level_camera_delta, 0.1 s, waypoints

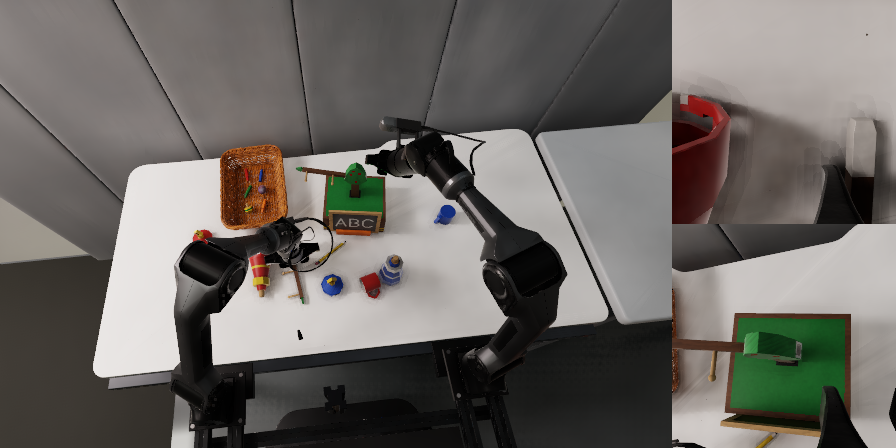R 116 716 532, -17 84 51, 98 21 -1, 31. L -129 967 396, -4 99 14, 96 0 28, 30. Camera 982, -1 88 47, 100 1 0

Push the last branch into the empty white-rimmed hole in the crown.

R501500500501500500501 L497503500501502501501
